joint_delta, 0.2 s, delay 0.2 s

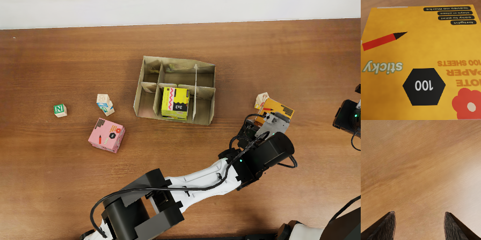R joints -31 84 73 -57 -2 0, 295 -411 181, 32 -18 -93, -49 -87 0, 44. L joints -65 119 80 -1 -26 -19, 302 -220 115, 69 -45 -57, -55 -84 -1, 78. Camera 32 33 899, 37 -2 -93, -3 -100 1

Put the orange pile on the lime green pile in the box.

R500500500500500500501 L607325330489495494459
